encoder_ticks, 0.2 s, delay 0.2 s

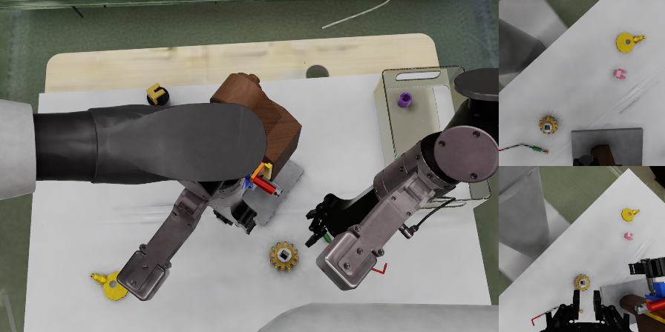R joints 102 50 -120 -121 33 5 47, 236 -33 275, -24 49 -84, 72 67 18, 17. L joints -98 33 117 -114 26 -42 -57, 296 92 216, -1 0 -100, 60 80 0, 17. Camera 112 64 964, 32 -1 -95, -3 -100 0
3206,2618,679,670,2422,2107,2582,17,936,2421,3379,746,2347,1572,1395,17

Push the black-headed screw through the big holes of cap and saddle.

3206,2618,679,670,2422,2107,2582,17,938,2413,3377,757,2344,1568,1396,0
